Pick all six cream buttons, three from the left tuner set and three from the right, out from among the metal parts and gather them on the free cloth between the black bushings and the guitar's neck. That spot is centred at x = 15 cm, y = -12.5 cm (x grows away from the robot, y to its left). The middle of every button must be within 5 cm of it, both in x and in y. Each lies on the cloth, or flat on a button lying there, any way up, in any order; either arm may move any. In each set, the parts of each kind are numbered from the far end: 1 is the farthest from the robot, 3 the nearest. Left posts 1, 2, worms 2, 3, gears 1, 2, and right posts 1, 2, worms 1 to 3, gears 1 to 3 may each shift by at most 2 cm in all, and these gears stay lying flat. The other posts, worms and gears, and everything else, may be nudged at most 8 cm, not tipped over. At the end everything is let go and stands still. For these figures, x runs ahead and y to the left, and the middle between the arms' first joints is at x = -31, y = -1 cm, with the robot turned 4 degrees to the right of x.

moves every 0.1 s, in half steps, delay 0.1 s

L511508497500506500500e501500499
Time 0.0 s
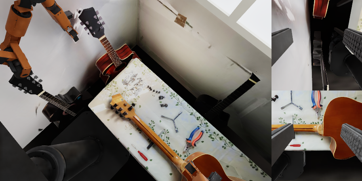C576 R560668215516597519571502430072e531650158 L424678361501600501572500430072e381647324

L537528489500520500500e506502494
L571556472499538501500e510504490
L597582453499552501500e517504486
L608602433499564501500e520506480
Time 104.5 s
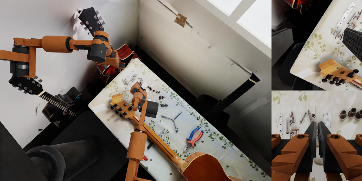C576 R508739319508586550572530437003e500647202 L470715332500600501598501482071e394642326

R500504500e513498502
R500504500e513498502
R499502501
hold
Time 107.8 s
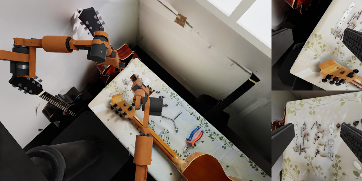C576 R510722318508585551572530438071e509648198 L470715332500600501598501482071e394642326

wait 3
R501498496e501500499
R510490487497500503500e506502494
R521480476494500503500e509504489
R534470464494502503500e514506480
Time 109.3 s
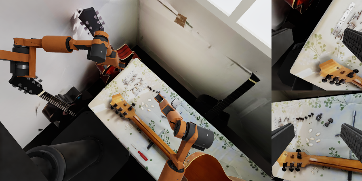C576 R539695280505593537570523433071e520651181 L470715332500600501598501482071e394642326

R571428352489500494500e530500445
R564432351489502494500e529498447
R552438353487502493500e526496449
R540442360487502493500e525494454
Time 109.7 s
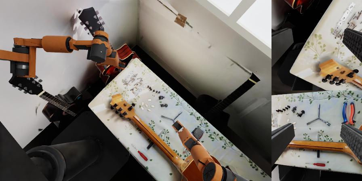C576 R553680249509595529571514431071e526651169 L470715332500600501598501482071e394642326

R530448373490502493500e522494456
R521460390490502493500e517494461
R514470411492502494500e514494469
R509478435493500496500e510496479
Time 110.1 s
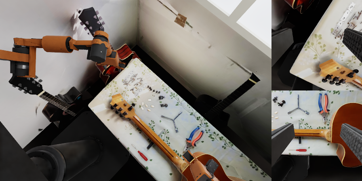C576 R559670223515597522571505430071e530650161 L470715332500600501598501482071e394642326

R505486462e506496489
R500494486e501498496
hold
hold
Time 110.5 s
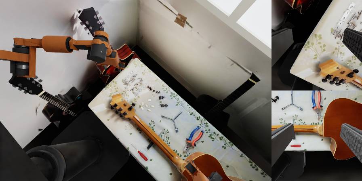C576 R560667216516597519571502429071e531650158 L470715332500600501598501482071e394642326

hold
hold
hold
hold
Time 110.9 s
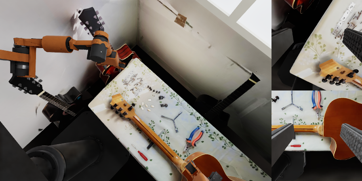C576 R560667216516597519571502430071e531650158 L470715332500600501598501482071e394642326

hold
hold
hold
hold
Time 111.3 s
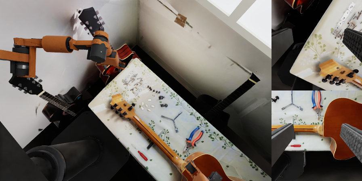C576 R560667216516597519571502430071e531650158 L470715332500600501598501482071e394642326

hold
hold
hold
hold
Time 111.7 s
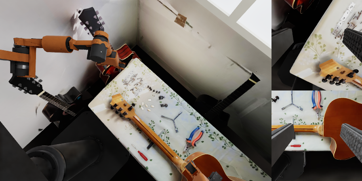C576 R560667216516597519571502430071e531650158 L470715332500600501598501482071e394642326

done
